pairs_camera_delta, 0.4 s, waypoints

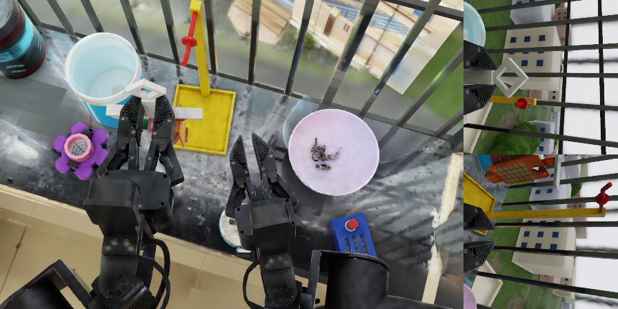R 26 -14 793, -16 -83 54, 98 -18 1, 15. L -106 -69 677, 4 -89 45, 100 4 -2, 18. Camera 891, 0 -29 -96

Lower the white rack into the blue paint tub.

R: position x=+0 y=+0 z=+0 rotation rx=+0.0 ry=+0.0 rz=-0.1 | L: position x=-91 y=-85 z=-13 rotation rx=+0.4 ry=-4.0 rz=-12.8 grip=-18
